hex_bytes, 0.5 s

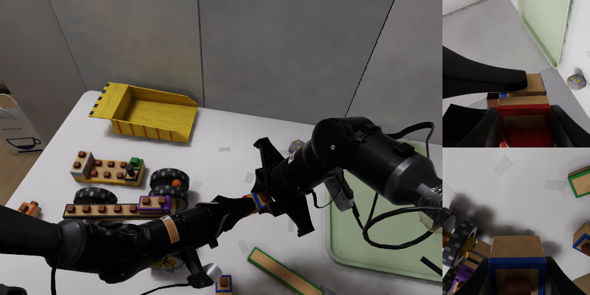R 73 514 292, -36 92 15, 39 30 -87, 31. L 39 513 272, 84 27 47, -38 91 16, 31. Camera 693, 0 78 62, 100 0 0

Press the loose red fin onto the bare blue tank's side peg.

78880780D80B7BA809FFF7F57ED858800800800FFF
